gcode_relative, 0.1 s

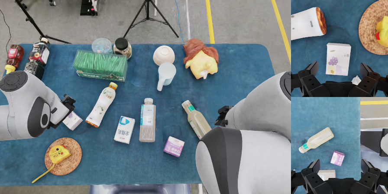R 326 -252 301, -3 -2 -100, -100 -2 3, 85. L 411 313 92, 0 0 -100, -84 55 0, 85. Camera 223 -39 846, 37 2 -93, 8 -100 1

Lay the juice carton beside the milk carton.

T2 G91 G1 X1.0 Y0.7 Z-2.0 A0.0 B-0.2 C-0.2 S84.9
